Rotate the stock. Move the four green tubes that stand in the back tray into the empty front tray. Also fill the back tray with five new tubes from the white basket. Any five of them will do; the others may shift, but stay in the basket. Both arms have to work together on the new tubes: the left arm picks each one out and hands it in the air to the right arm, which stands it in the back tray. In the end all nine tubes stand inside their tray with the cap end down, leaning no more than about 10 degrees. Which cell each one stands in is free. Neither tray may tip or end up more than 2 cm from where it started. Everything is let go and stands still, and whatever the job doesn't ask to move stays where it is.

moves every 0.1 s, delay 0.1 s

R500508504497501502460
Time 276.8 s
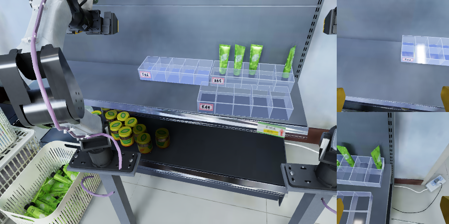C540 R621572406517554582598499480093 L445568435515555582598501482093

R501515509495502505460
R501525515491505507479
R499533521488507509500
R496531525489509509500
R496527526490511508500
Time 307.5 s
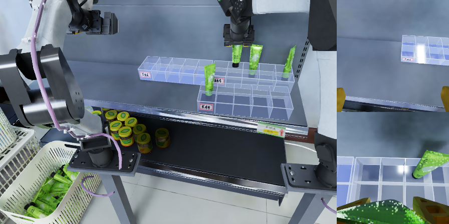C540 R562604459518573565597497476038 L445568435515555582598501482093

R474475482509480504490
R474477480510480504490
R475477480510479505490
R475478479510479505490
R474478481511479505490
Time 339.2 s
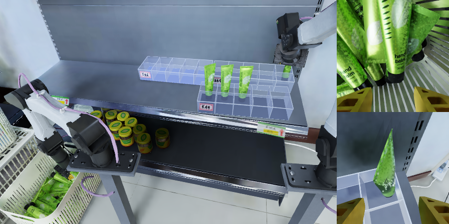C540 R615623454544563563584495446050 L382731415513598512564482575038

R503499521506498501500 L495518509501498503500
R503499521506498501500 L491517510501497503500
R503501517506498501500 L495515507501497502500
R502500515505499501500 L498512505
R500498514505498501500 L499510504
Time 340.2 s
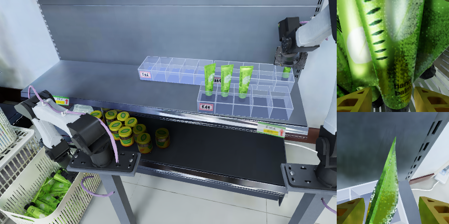C540 R618628461544563564584496446050 L382741417511598513565483574038

R499494509505499501500 L498502504
R498494508505499500500 L498500504
R498495508505499500500 L498500504
R497496507504499500500 L498500504
R498497506504499500500 L498500504
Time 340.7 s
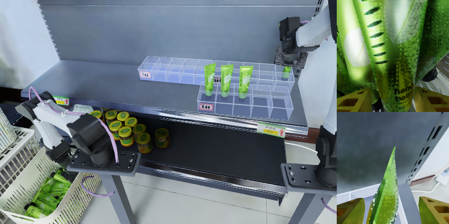C540 R619627462544561566584497446050 L382742417511598513564483574038

R498498504 L498500504
R498498502 L498500502
R498501500
R498502499
R498503498
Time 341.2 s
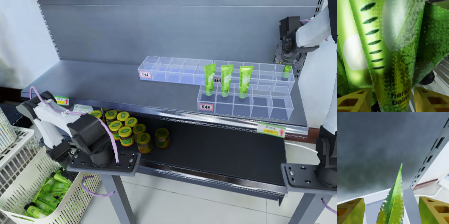C540 R619626464544559568585499447050 L382742418510598514563483576038

R499503498
R499503498
R500503498
R499503498
R500503497
R500503498
R500503498498500500460 L500500499499501500462
R500503498498500500460 L500500499499501500462
R500503498498500500469 L500500499499501500471
R500503498499500500479 L500500499499501500471
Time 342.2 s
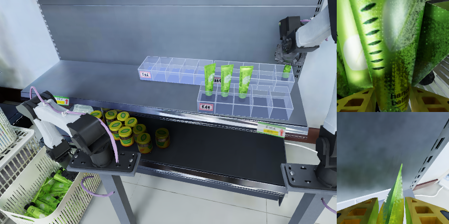C540 R619626464544559568585499447022 L381742418510598514563483576030

R500503498499500501479 L500500499499500500471
R500503498499500501479
R499498499 L500496499
R497494500 L500492499
R496483501 L500483499
R495472502 L500475498
R495458502 L496463500
R495443503 L487453506502500503490
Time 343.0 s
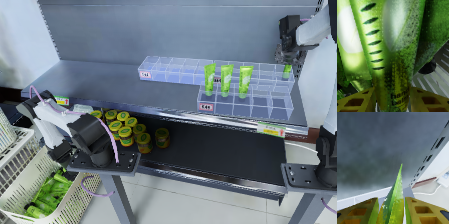C540 R618625463543563565585496447022 L386740414514598511562483576029

R494426501506499500490 L479446511503500504490
R493414497509499500490 L478445511503500504490
R494428496509499500490 L483460509502501503490
R489436491509497501490 L490468503
R485444485508496501490 L495473499
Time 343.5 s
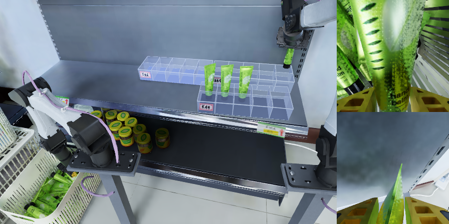C540 R617608463542561567586498448022 L382727418510599514563483576029

R482446483508495501490 L498472497
R475449477509492500490 L493471500
R471458472508490500490 L489471503
R478472476505492500490 L488475504
R477480476504491500490 L490479502
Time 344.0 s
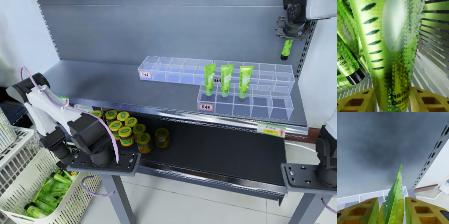C540 R608596457536557574590501456022 L383723417512598513563483575029

R476483474503491500490 L492483501
R471484467503488500490 L492484501
R468479466505487500490 L492483501
R471479465506487500490 L491483501
R473483465506487500490 L491485502
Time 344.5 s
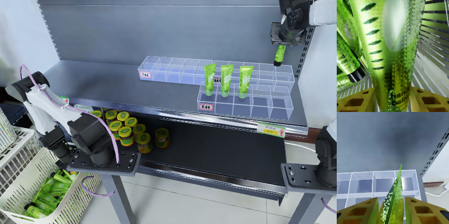C540 R597596446525558577595500469022 L383722416512598512564483575029

R474490465504487500490 L492490502
R475493466504487500490 L497496500
R476496467503487501490 L502500498
R477498467503487501490 L503502497
R478500467503487500490 L502502499
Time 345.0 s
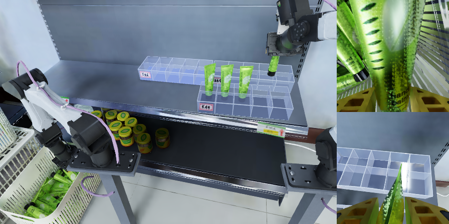C540 R587598432512559580599500485022 L381718417511599513564483575029

R480501469503487500490 L500501500
R486498477503491500490
R489496482503492501490
R490496484504493501490
R490497483504493501490
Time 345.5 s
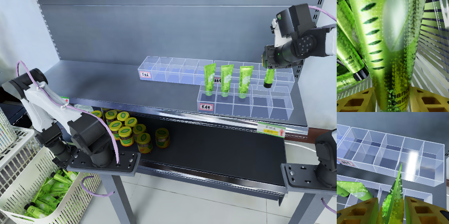C540 R581604421502560580600499498022 L381718417511599513564483575029

R491495485504494501490
R493493490504495501490
R495494492503496501490
R495496493503496501490
R495496493503497501490
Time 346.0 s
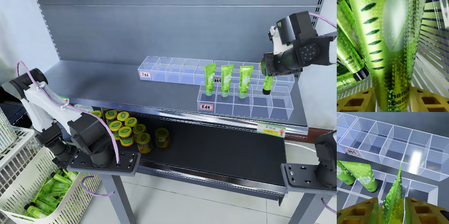C540 R579606417498561579600498504022 L381718417511599513564483575029

R495495493503497501490
R495493495503497501490
R497491496504498502490
R498490497504498502490
R499489498504499502490
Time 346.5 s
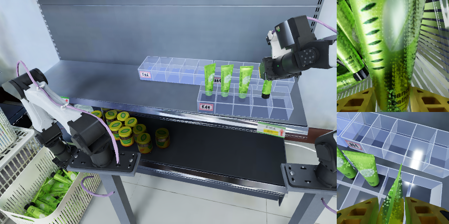C540 R577609416496562578600498507022 L381718417511599513564483575029

R498488499504499502490
R499488499504499502490
R499487499505499502490
R499489499504499501490
R499493500
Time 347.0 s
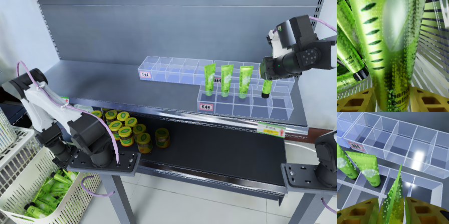C540 R577606415495560580600499507022 L381718417511599513564483575029

R499498500
hold
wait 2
R499514500
R498527500
R497535500
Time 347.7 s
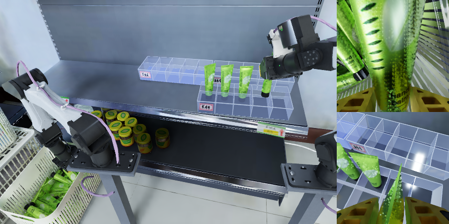C540 R577608414494561579600498508022 L381718417511599513564483575029

R496525504
R496515508505501503490
R497510510506502503490
R498510509505502503490
R499509508504502502490
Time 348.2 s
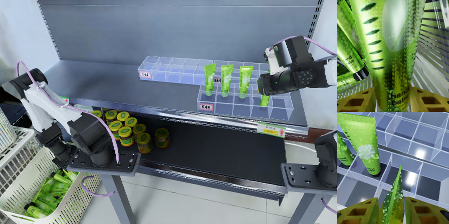C540 R576620413494562578599498510022 L381718417511599513564483575029

R499507508504502502490
R499505507504502502490
R500506506503502502490
R500506506503502502490
R500507506503502502490
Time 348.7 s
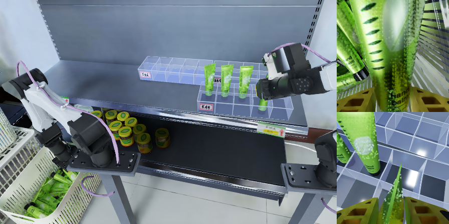C540 R576624413493561579599498510022 L381718417511599513564483575029

R500505505503502501490
R500502505503502501490
R501501504
R502501504
R502501503
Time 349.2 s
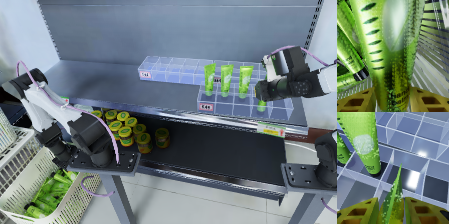C540 R576625414493560580599499510022 L381718417511599513564483575029

R502501503
R502501503
R502501502
R503501501
R503501500
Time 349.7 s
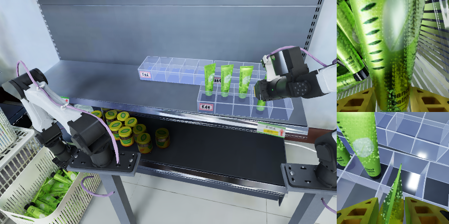C540 R575625415493559580600499510022 L381718417511599513564483575029

R502502499
R502501499
R502501499
R501501499
R501502499
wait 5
R500501499499500500537 L497493499501501500490
R500501499499500500537 L494484498501501499490
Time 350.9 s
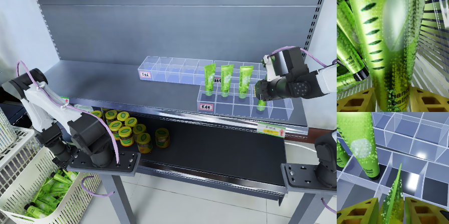C540 R576625415494559581600499508025 L381718417511599513564483575029

R500501499499500500529 L490472496502503498490
L488459495503505496490
R500491497502500501500 L488445498505508495490
R500482495505500503500 L489437501507509494490
R501477492505500503500 L497437503509511493490
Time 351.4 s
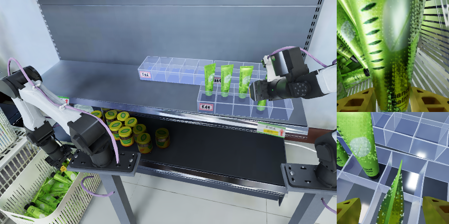C540 R576625414494559581600499508057 L375710414511598514565482574029

R500477489505500503500 L506439502509512491490
R500487490 L513454501507510491490
R500491488 L515454502508511491490
R501491487 L515450503510511492490
R500491488 L514454503509510493490
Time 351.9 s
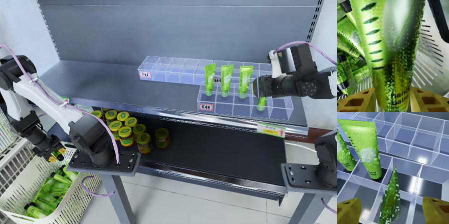C540 R576619411493554584600501508057 L372695415516597519571475565029

R501490488 L510448506511510494490
R501492487499500500500 L511445508512511494490
R501491488 L513451508511510494490
R499496488496499499500 L513447510512511495490
R498501488494498498500 L513444511513512495490
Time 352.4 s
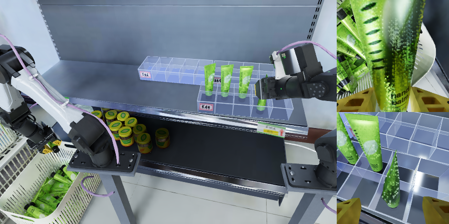C540 R577618406492556583600501509057 L372681416521594526577468556029

R497500490494498498500 L513449510512511495490
R491496490495496500500 L513446512513512496490
R485491491495493502500 L512443515513513498490
R476491491493489504500 L512443518514513498490
R471492491491486506500 L511443519514512499490
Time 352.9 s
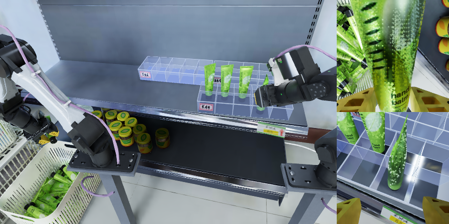C540 R575622401491564576599498513057 L374668418526592531582462543029

R466495491489483507500 L513450519513511499490
R464497491488483507500 L516456517511510498490
R464495492489482507500 L516460516510510498490
R464491494491482507500 L516461518510510498490
R465487496492483508500 L515460519510510499490
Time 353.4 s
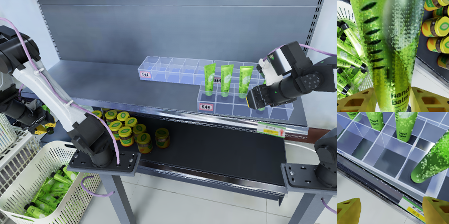C540 R567624398479574564596504527057 L375658421528589535586461532029

R465484498494483508500 L515459519510509500490
R464482500494483508500 L516456520511510500490
R464481501495483508500 L518454521512510501490
R463479503496483509500 L522451525513513501490
R462477504497483510500 L526449527514515501490
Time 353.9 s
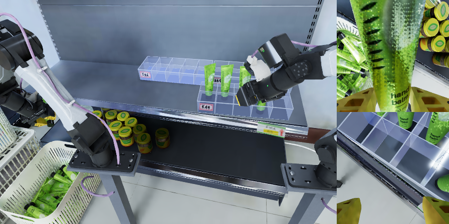C540 R557622398466578553591513539057 L377651425529588538589461523029

R461475506497483510500 L534449531514517500490
R461473509498483511500 L539450532515519499490
R468476507499485509500 L536457527513516498490
R470476507500485510500 L539460526513517497490
R469475508501485510500 L542462526512517496490
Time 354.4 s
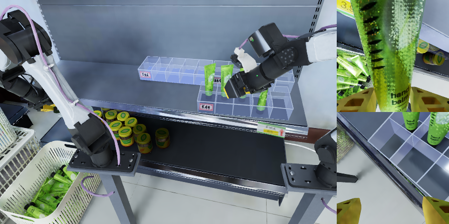C540 R546617402453577543583523551057 L386641434534585540593462501029

R470474510501486510500 L543463526512517496490
R470472513502487511500 L547462526513518496490
R470471515503487511500 L549462525513518496490
R472472515503487511500 L546464522512517496490
R471471516504487512500 L550466520512517495490
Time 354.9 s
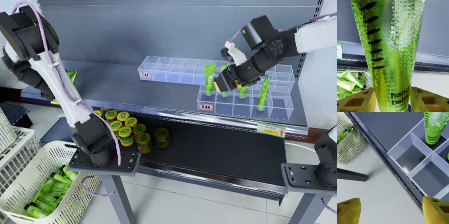C540 R538613405444575536576529559057 L400636443543582538590462479029

R470470517505486512500 L552468518512518494490
R471470517505487512500 L549469515511516494490
R471469518506486513500 L553469512511516493490
R471469519506486513500 L555470510510517493490
R473471517506487513500 L553472507509515493490
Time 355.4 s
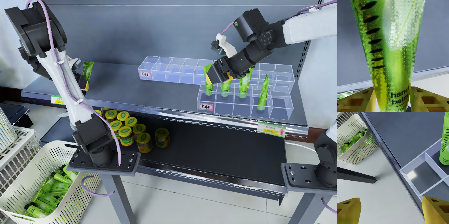C540 R531610411435570529567535566057 L413633450551579535584463460029

R473471517506487513500 L556473504509516492490
R473471517506486513500 L558474500508517491490
R475471517506487513500 L553474499508515491490
R475471517506486513500 L555473497508516490490
R475472516506486514500 L557473494508516490490
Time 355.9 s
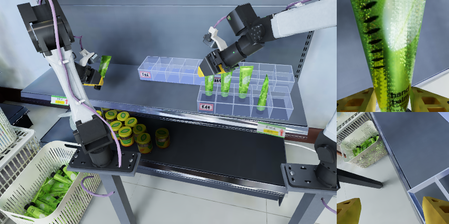C540 R525606416428565524559539571057 L428630453558576529575464445029

R476473515506486513500 L554473493507515490490
R477475515506486513500 L556472489507516490490
R478474515507486513500 L556471487507516489490
R479475515507487513500 L553472486507515489490
R480475515507487514500 L554471483506516488490
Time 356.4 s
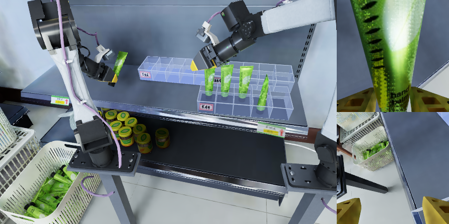C540 R518603422420558517547542578057 L445627452566572520560464429029

R480475515507486514500 L554470480506516488490
R481476514507486513500 L552471479506515488490
R482476514507486514500 L553470475505516487490
R482477514507486514500 L552469474505516487490
R484478513507487513500 L549470473504515487490
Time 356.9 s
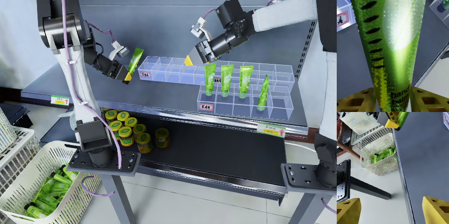C540 R513601426414551511536544582057 L459624449573568512546465418029

R485479514507486514500 L549470470504515486490
R485479513507486514500 L550470468503516486490
R487480512507486514500 L545471469502514486490
R489481510507487513500 L542472469502513486490
R490482508507488512500 L536474470501511487490
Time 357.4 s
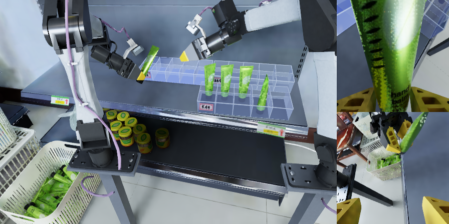C540 R509600432410543504524544586057 L475620442578563500528466410029

R491482507507489511500 L532474471501510487490
R493483506506490511500 L529475474500509488490
R494484505506491510500 L524476477500508489490
R495485505505491509500 L521477478499507489490
R496485505505492509500 L519478479499506489490
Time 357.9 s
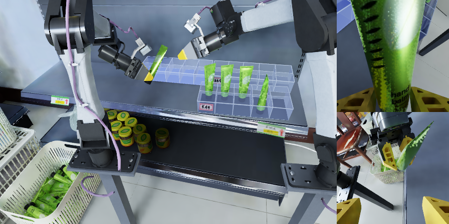C540 R507599434407537499517543588057 L482618437581559493517466408029

R496485504505492508500 L518478479499505490490
R497487503505492508500 L519479479499505490490
R497487504505492508500 L518479479499505490490
R497488503504493508500 L518478479499505490490
R498488503504494507500 L515478482499504490490
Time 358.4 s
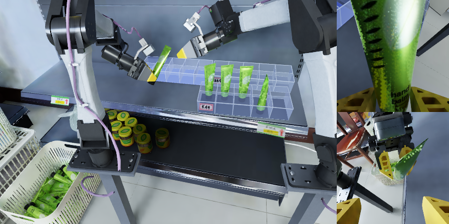C540 R506598435406535497513542590057 L486618435582557489512465407029

R498488502504494507500 L513479483499503491490
R498487502504494507500 L511480484499503491490
R498488502504494506500 L510480484499502492490
R498488502503494506500 L510480484499502492490
R499490501503495505500 L510480484498502492490
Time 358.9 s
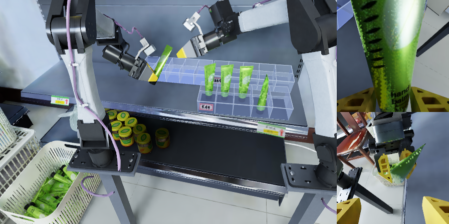C540 R506597436405532495509541591057 L487617434582556488510466407029

R500493498501496504500 L509482487499502492490
R500497498501498502500 L506488492498501494490
R499499499 L503494496498500496490
L502498498
hold
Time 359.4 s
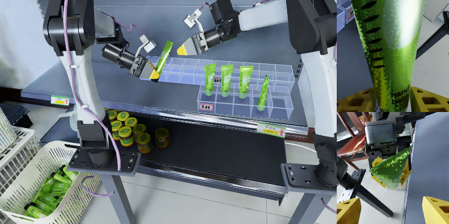C540 R506595436404529493505539592057 L489612431586550486506464407029

hold
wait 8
R496502500501498500500
R493502500502495501500
R488503501504492502500
R485502498505489503500
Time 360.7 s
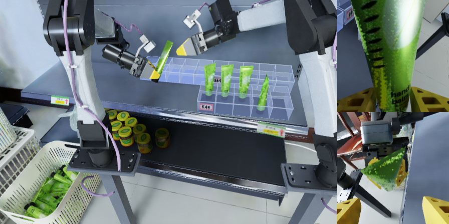C540 R505596438404528493504537593057 L489612430586549486506463407029

R480503492503489502500
R478504487501491501500
R479504484499493501500
R484503487498494501500
R487501491499496501500
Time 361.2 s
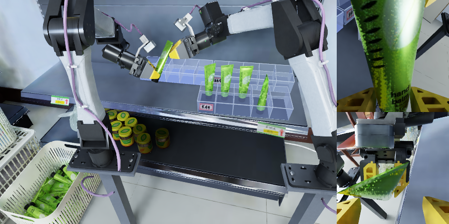C540 R498598437405527486495532595057 L489612430586549486506463407029

R489499495
R489498494
R488497494
R487498495
R487499496
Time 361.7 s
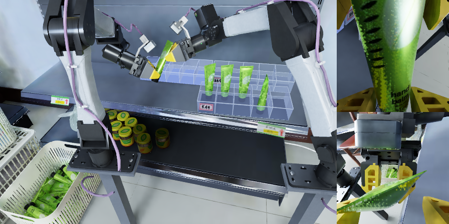C540 R494599435405527484493532595057 L489612431586549486506464407029

R490499498
R493498499
R495497500
R496497500
R496497500
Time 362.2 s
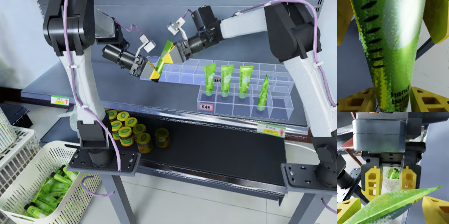C540 R492600435405526483492532594057 L489612431586549486506464407029

R497497500
R497498500
R498500500
hold
hold
